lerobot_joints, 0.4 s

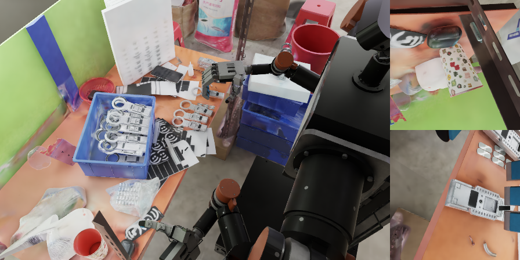R joints 107 -86 -91 -88 -114 -34 126, 456 -258 39, -4 16 -99, -100 6 4, 68, tips -100 -54 142, -119 -140 144, -90 -154 141, -63 -171 138. L joints -96 -87 -40 89 95 -130 31, 386 485 148, 94 2 -33, -13 95 -30, 144, tips -105 35 147, -157 205 127, -127 222 126, -95 234 127. Camera 128 617 1039, 28 -53 -80, -88 -47 0
{"right_j1.pos": 106.9, "right_j2.pos": -85.8, "right_j3.pos": -90.8, "right_j4.pos": -87.6, "right_j5.pos": -113.8, "right_j6.pos": -34.1, "right_j7.pos": 126.0, "right_grip.pos": 48, "right_thumb_x.pos": -99.6, "right_thumb_y.pos": -54.4, "right_thumb_z.pos": 142.5, "right_index_x.pos": -118.9, "right_index_y.pos": -139.8, "right_index_z.pos": 144.3, "right_middle_x.pos": -90.1, "right_middle_y.pos": -154.0, "right_middle_z.pos": 141.2, "right_ring_x.pos": -63.1, "right_ring_y.pos": -170.6, "right_ring_z.pos": 138.1, "left_j1.pos": -96.1, "left_j2.pos": -86.7, "left_j3.pos": -40.4, "left_j4.pos": 88.5, "left_j5.pos": 95.3, "left_j6.pos": -130.3, "left_j7.pos": 30.8, "left_grip.pos": 100, "left_thumb_x.pos": -104.6, "left_thumb_y.pos": 35.3, "left_thumb_z.pos": 147.1, "left_index_x.pos": -156.8, "left_index_y.pos": 204.5, "left_index_z.pos": 127.2, "left_middle_x.pos": -127.0, "left_middle_y.pos": 221.8, "left_middle_z.pos": 126.3, "left_ring_x.pos": -94.5, "left_ring_y.pos": 234.4, "left_ring_z.pos": 126.7}

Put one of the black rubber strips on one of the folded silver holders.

{"right_j1.pos": 106.9, "right_j2.pos": -85.5, "right_j3.pos": -91.1, "right_j4.pos": -87.0, "right_j5.pos": -112.8, "right_j6.pos": -33.7, "right_j7.pos": 125.2, "right_grip.pos": 49, "right_thumb_x.pos": -100.3, "right_thumb_y.pos": -54.3, "right_thumb_z.pos": 142.5, "right_index_x.pos": -118.9, "right_index_y.pos": -139.8, "right_index_z.pos": 144.3, "right_middle_x.pos": -89.7, "right_middle_y.pos": -153.4, "right_middle_z.pos": 141.1, "right_ring_x.pos": -62.9, "right_ring_y.pos": -170.3, "right_ring_z.pos": 138.0, "left_j1.pos": -96.1, "left_j2.pos": -86.7, "left_j3.pos": -40.4, "left_j4.pos": 88.5, "left_j5.pos": 95.3, "left_j6.pos": -130.3, "left_j7.pos": 30.8, "left_grip.pos": 100, "left_thumb_x.pos": -104.5, "left_thumb_y.pos": 35.5, "left_thumb_z.pos": 147.1, "left_index_x.pos": -157.1, "left_index_y.pos": 204.9, "left_index_z.pos": 126.9, "left_middle_x.pos": -127.0, "left_middle_y.pos": 221.8, "left_middle_z.pos": 126.3, "left_ring_x.pos": -94.5, "left_ring_y.pos": 234.4, "left_ring_z.pos": 126.7}
